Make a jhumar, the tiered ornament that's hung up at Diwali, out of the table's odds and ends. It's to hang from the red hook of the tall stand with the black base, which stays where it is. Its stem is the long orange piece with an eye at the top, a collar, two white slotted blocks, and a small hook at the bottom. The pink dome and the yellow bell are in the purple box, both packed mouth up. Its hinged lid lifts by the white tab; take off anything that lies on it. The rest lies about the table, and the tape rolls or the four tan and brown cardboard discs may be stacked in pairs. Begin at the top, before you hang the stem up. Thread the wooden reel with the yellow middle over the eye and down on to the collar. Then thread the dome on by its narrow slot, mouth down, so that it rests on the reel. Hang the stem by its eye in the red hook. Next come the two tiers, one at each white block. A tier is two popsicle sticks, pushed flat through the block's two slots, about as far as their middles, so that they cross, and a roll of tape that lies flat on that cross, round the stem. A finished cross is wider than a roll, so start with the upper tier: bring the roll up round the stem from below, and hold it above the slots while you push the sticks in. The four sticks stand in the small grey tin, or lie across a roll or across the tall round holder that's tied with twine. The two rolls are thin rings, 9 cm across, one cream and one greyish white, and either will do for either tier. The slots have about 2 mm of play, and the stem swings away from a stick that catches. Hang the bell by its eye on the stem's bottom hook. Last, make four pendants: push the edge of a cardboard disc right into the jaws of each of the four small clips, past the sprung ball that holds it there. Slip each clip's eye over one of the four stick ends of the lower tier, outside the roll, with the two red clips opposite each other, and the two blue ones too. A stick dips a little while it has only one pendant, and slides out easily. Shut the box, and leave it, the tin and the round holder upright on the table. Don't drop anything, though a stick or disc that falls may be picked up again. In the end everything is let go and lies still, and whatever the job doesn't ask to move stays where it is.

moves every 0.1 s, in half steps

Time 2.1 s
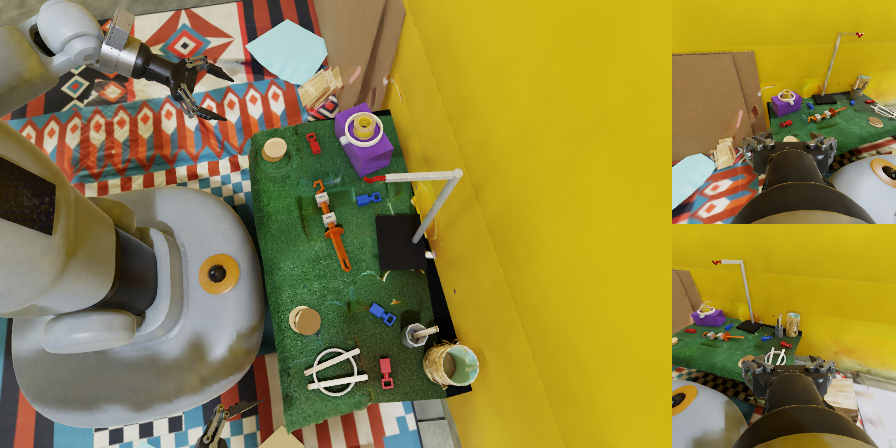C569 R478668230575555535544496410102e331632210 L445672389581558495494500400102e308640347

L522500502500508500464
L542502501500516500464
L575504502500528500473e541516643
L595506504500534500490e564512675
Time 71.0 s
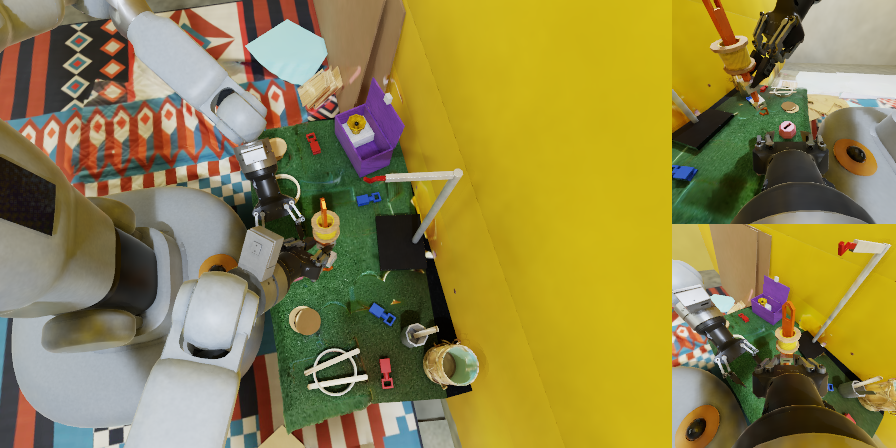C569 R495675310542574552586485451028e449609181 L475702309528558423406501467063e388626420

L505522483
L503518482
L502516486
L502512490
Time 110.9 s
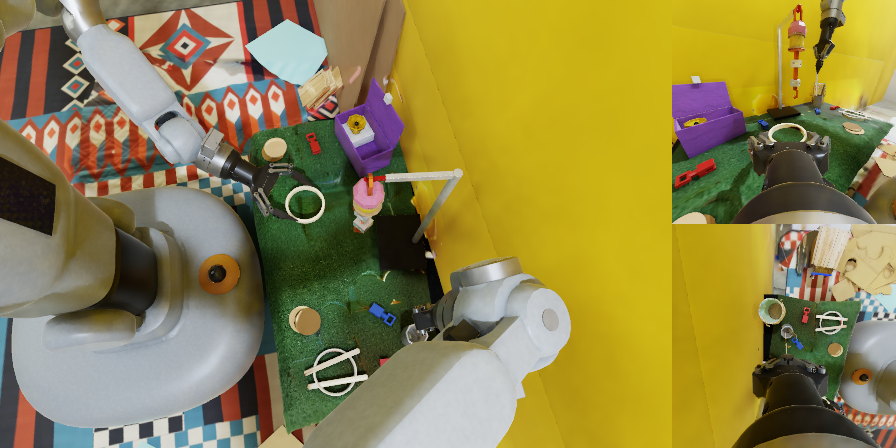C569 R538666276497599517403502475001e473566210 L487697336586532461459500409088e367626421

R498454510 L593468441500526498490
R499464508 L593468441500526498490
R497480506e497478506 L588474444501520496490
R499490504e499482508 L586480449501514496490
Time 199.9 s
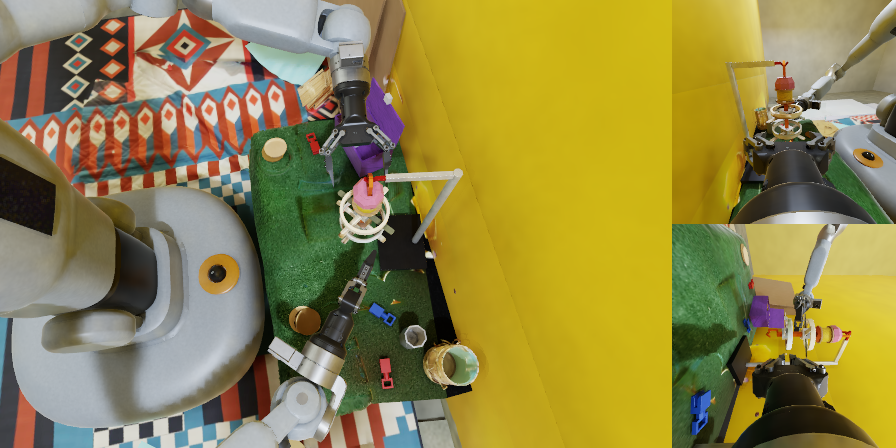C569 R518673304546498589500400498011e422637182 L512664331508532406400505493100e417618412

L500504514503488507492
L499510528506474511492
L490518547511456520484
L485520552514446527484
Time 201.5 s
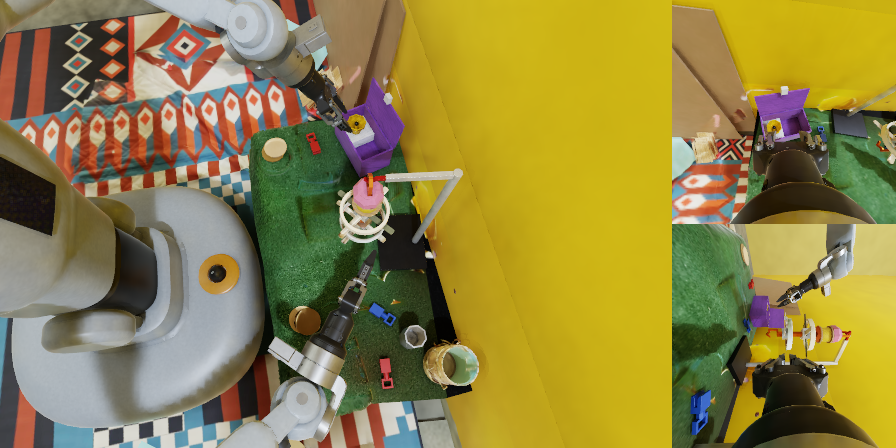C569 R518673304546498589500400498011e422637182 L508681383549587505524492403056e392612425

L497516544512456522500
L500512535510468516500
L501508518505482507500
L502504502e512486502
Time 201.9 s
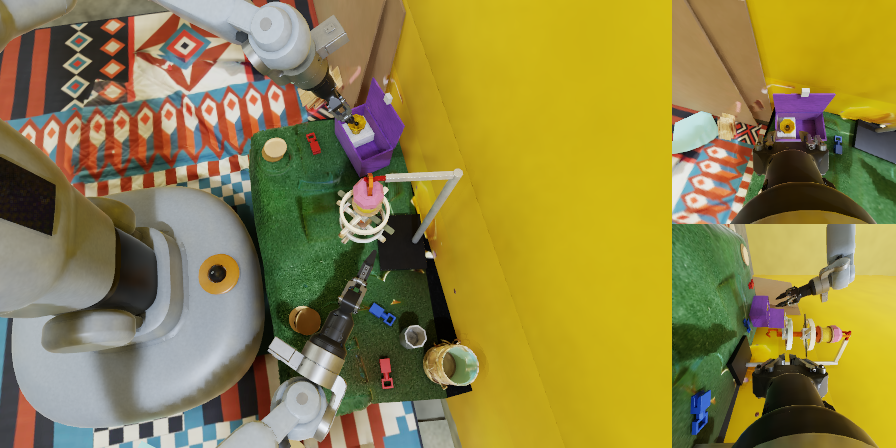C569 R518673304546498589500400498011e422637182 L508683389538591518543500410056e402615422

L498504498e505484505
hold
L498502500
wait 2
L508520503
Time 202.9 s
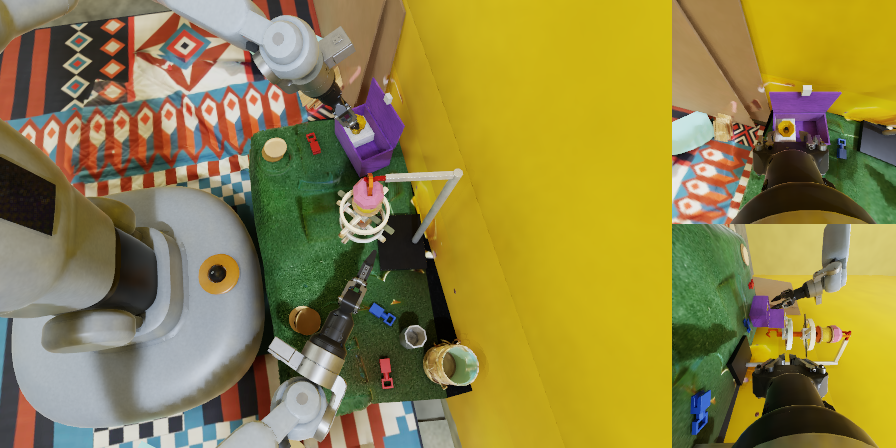C569 R518673304546498589500400498011e422637182 L511689389538591518543500410056e404614421

L509518506
L507514505
L506512499
L504510501
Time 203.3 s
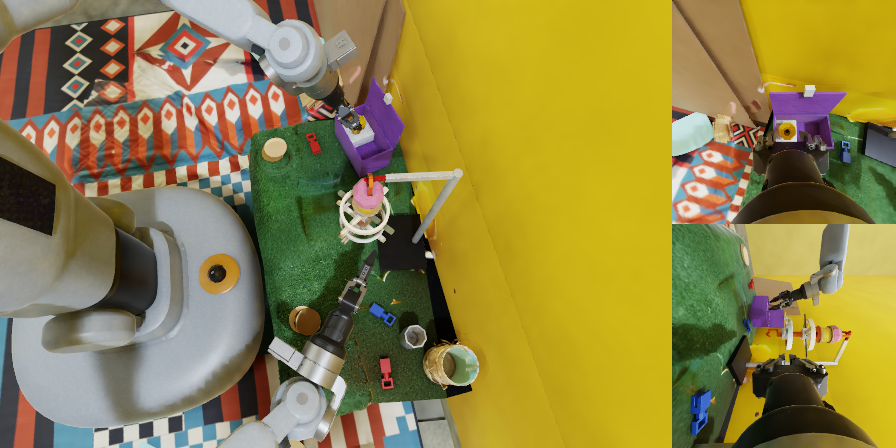C569 R518673304546498589500400498011e422637182 L512692391538590519543500410056e406613421

L504512501e510486502
L504514501e510484502
L503512505
L502508502
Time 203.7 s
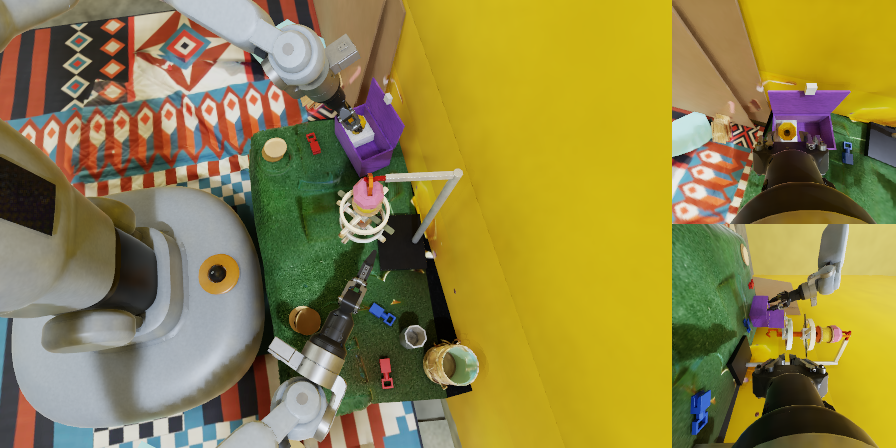C569 R518673304546498589500400498011e422637182 L513694391538591519543500410056e407611421

hold
hold
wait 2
L502500500500500500494
L502500500500500500494
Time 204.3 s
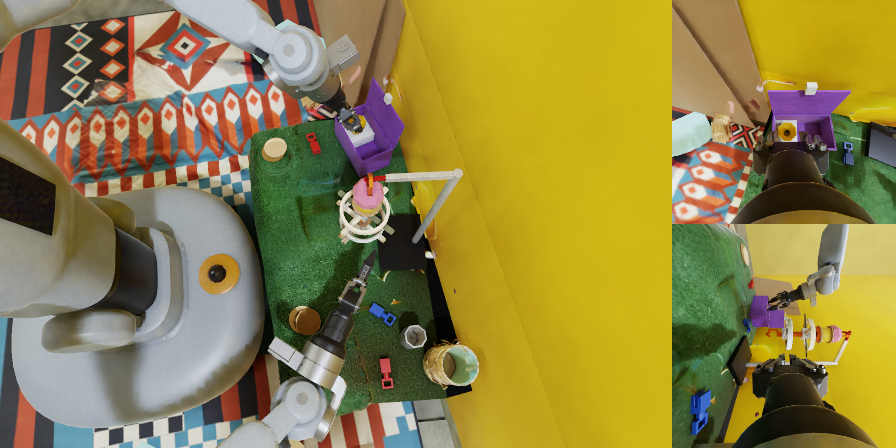C569 R518673304546498589500400498011e422637182 L513694391538591519543500410054e407611421

L500500500500500500488
L500500498500502500488
L500500500500502500488
L500500502500500500488
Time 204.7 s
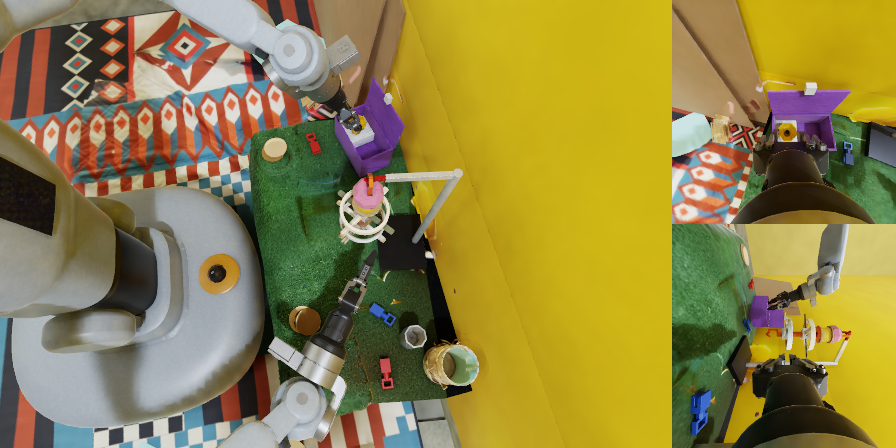C569 R518673304546498589500400498011e422637182 L513694391538591518543500410044e407611421

L500500500500500500488
L500500500500500500494
L500500500500500500494
L500500500500500500494
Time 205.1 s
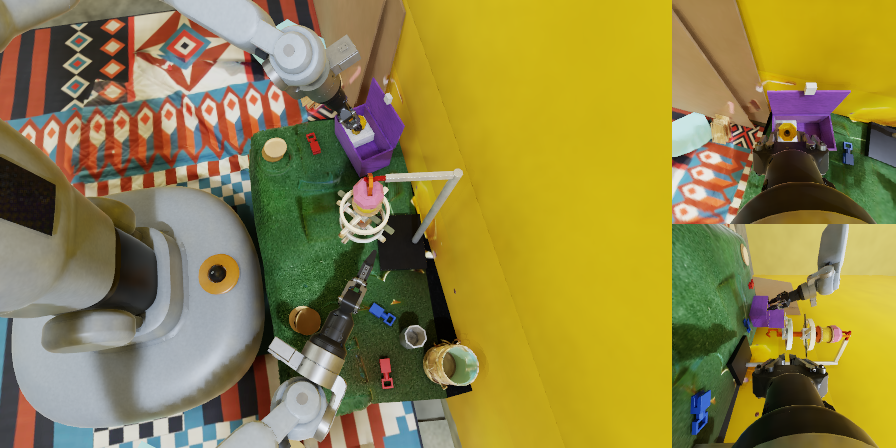C569 R518673304546498589500400498011e422637182 L513694391538591518543500410044e407611421

L500500500500500500504
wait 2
R494494487504504515536 L500484500
R490486474508506528536 L500470500
R479474454513510543526 L502444500
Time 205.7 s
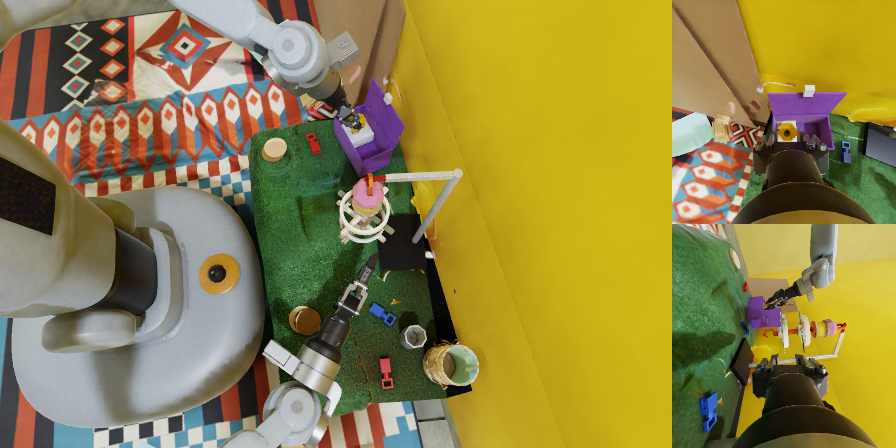C569 R517670300550501587516402492042e419633178 L513691391537591518543501410044e407610421

R473466441519514556508 L502428500
R467466442518514560500 L506418501
R466468446518512560500 L506420501
R465468458518508560500 L498414500499500496500e495452515
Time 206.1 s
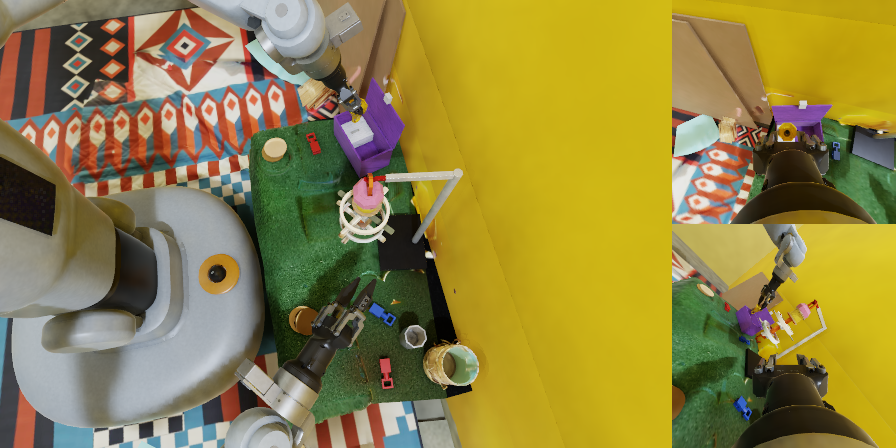C569 R512664288556512582556421474046e413619167 L513676390538591518543500410044e405605423

R465474466518506560500e478428464 L490406496497502495500e485444520
R466476472520504560500e481434470 L453422488486504486500
R468478470520504560500 L423444475476506476500
R472480473521504558500 L403460463472508471500
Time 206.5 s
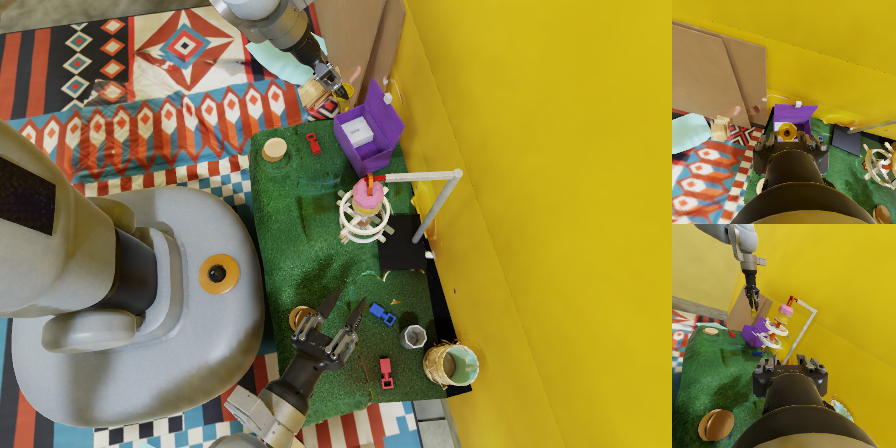C569 R506659282551523583583460460046e410604161 L502662387550587505539482410044e388595430

R471482479523504559500 L405460448471510469500
R470486485525502559500 L412466431467510466500
R472488487527502557500 L424468420466510462500
R474488487529502556500 L430480407468512462500
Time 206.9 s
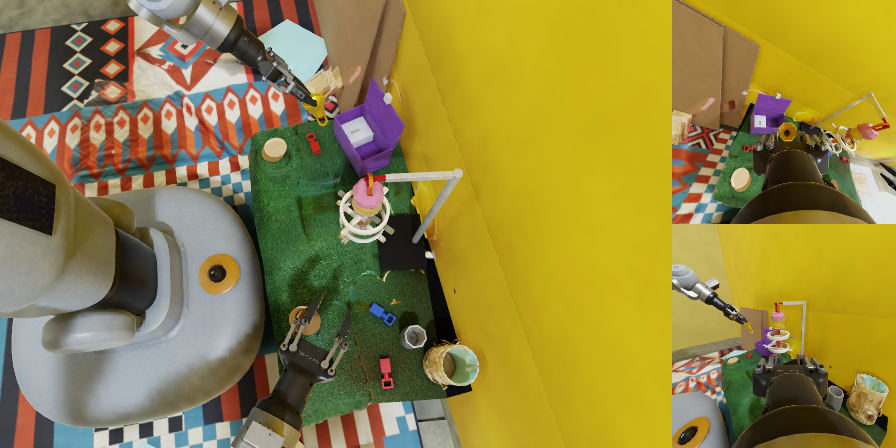C569 R500655280541526587589509455046e410594159 L488653373572567481523451416044e358584431

R474492486529504556500 L437488402468512462500
R476494488531506556500 L447496394470512462500
R472496495534506554500 L457502393472510463500
R472500499534508554500 L469504385472510463500
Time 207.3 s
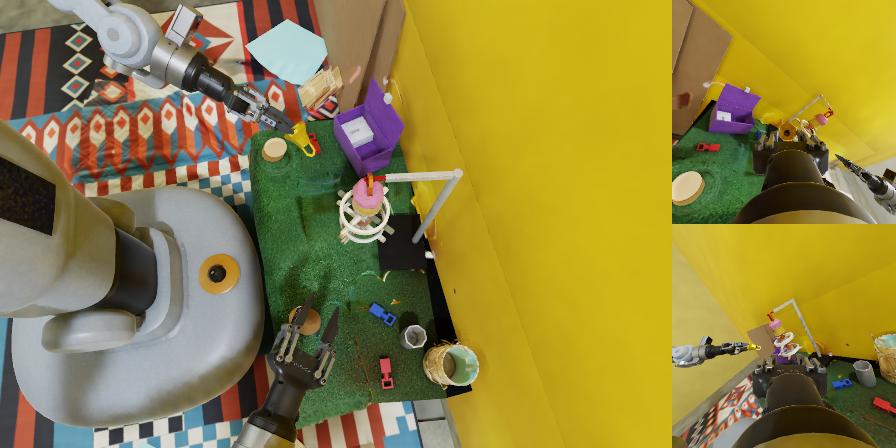C569 R495652279536518591574554460046e409591158 L481648352587534464497431427044e354581429

R469504501535508555500 L476508387473510465500
R467504505538510553500 L489512387477510466500
R468506509538512553500 L498516392481508466500
R464508522538516551500 L508518392485508469500e563652474
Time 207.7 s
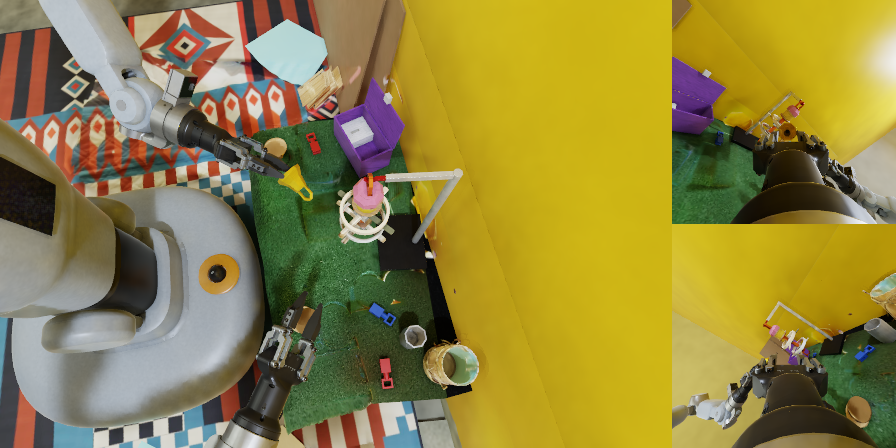C569 R490651280540506591543587475046e408593158 L479648328589503454472426439044e371602429

R462508530540522549500 L517520395489506470500e540662454
R457512537540522549500e469556505 L530514406489502470500
R459512540540522549500e460566508 L532518404491504470500
R469506529534520540500 L527514423494502477500e512616427
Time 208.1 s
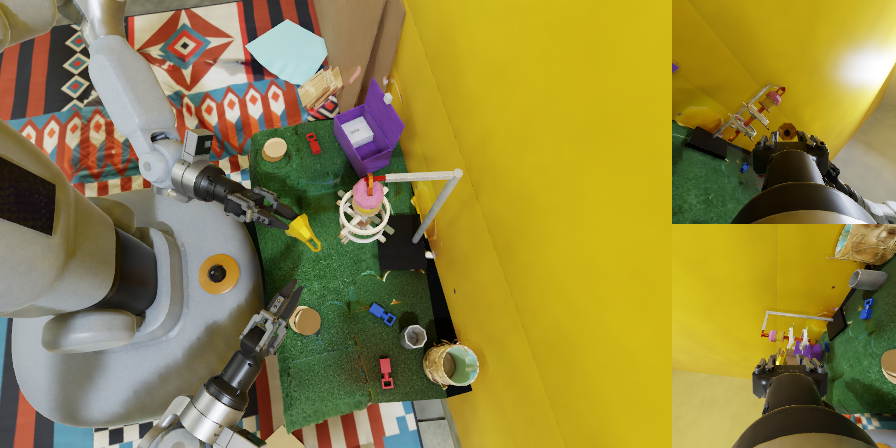C569 R484652286554497584508600498046e403603159 L484650307585480451453430446044e379630418

R474504522524514528500 L521514447495500483500e492590436
R486504512512506514500 L513508480497500491500
R491504507 L508508499
L503500505
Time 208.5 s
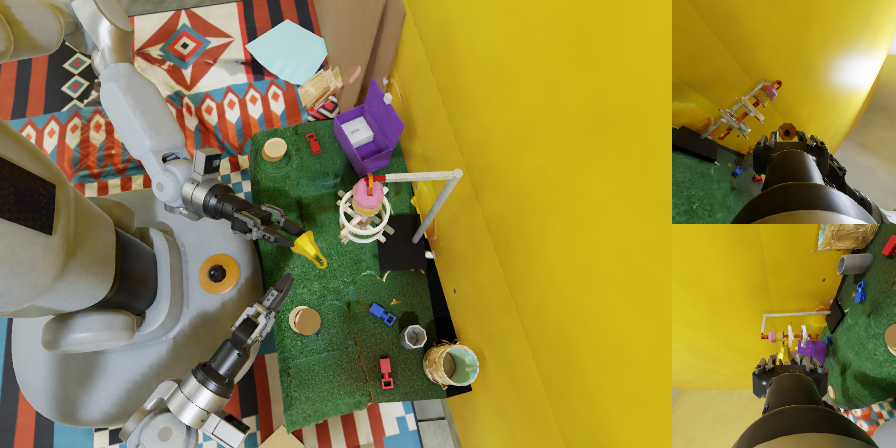C569 R482653288558496581499600506046e401607160 L486651302583475451449432448044e379640412

hold
hold
R513498518
R525494533500502500500
R525486531
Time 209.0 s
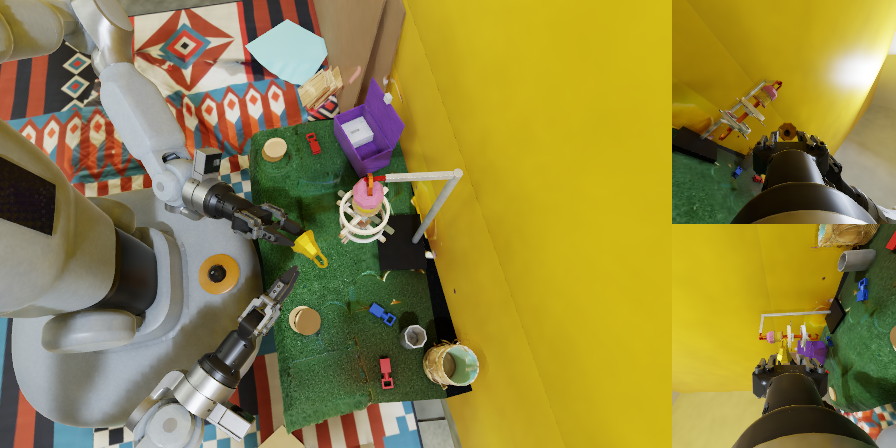C569 R484653292559496581498600506046e400612162 L486651302583475451449432448044e379640412

R520490526
R518494523
R517494521
R512496512
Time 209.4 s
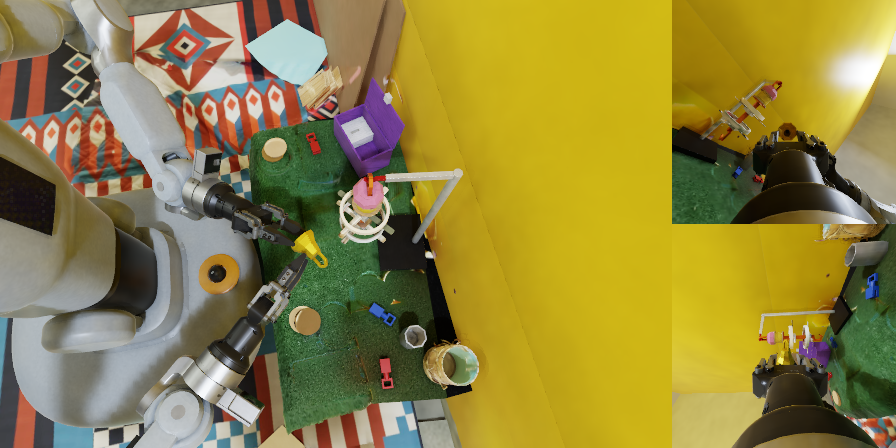C569 R488652296559496580498600506046e400618164 L486651302583475451449432448044e379640412

R509498510
R509500510
R508498512
R508498512
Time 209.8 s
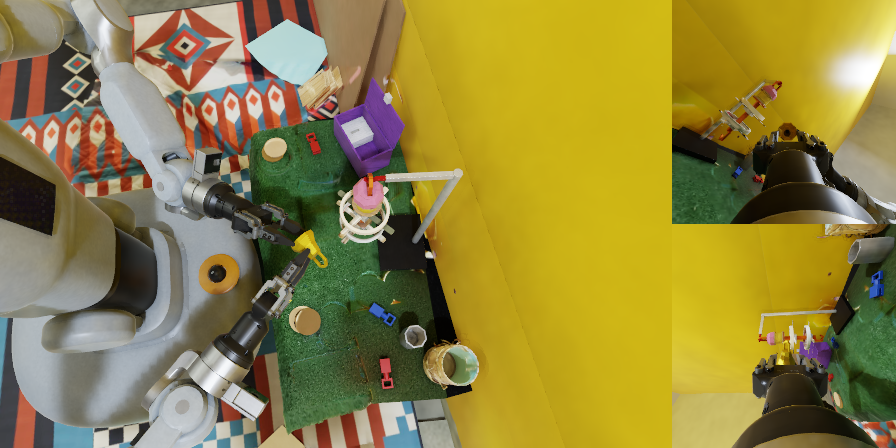C569 R489651298559496580499600506046e401620165 L486651302583475451448432448044e379640412

R508498512
R509500510
R505500505
hold
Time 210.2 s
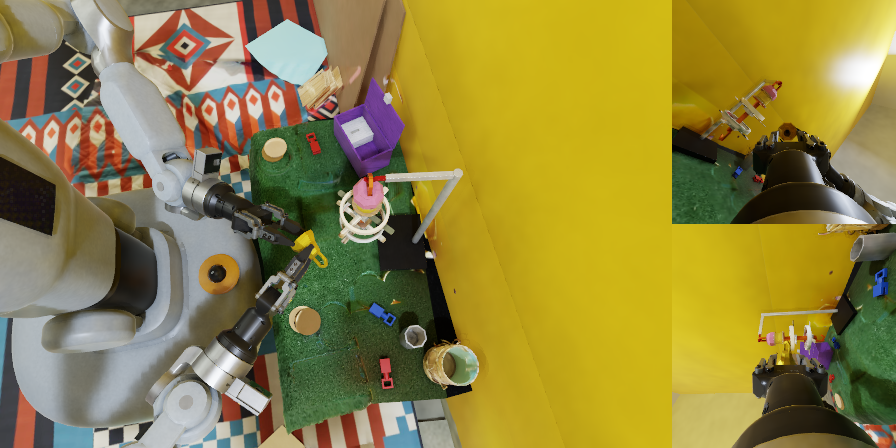C569 R490651300559496580499600506046e401622166 L486651302583475451448432448044e379640412

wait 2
R500500502500500502494
R500500500500500502494
R500496500502500500488
R500498500502500500488
